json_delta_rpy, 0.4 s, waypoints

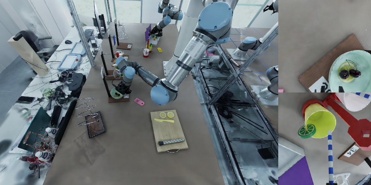R 309 -387 220, 55 -40 -74, 79 54 29, 7. L 552 463 112, 24 -11 -96, 84 -47 27, 25. Camera 403 1107 996, 1 -59 -80, -100 -4 2

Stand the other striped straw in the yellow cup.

{"right": {"position": {"x": -4.6, "y": 9.8, "z": -41.5}, "rotation": {"roll": -4.4, "pitch": 1.8, "yaw": 5.5}, "grip": 0.00}, "left": {"position": {"x": 0.0, "y": 0.1, "z": -0.1}, "grip": 0.30}}
